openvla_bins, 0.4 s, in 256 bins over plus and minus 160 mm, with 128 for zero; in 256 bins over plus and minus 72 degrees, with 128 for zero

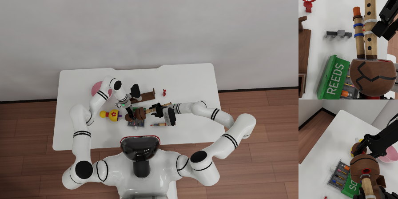R 22 69 1133, -70 9 71, -29 -94 -17, 33. L -99 103 1167, 23 56 80, 20 78 -60, 30. Camera 1300, 0 -30 -95

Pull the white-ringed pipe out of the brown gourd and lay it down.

112 130 144 128 128 128 139 128 128 128 128 128 128 0
